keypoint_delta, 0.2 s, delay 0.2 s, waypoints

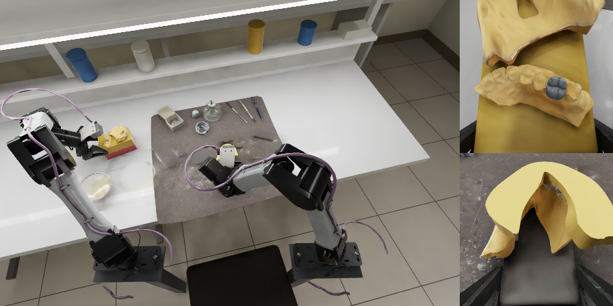R -27 842 481, -1 65 76, 100 0 2, 54. L -513 809 557, 58 76 27, 42 0 -91, 70. Camera 861, -2 84 54, 100 2 0

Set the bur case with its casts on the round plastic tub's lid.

R500495497466500499536500500 L498497500505503478491503515
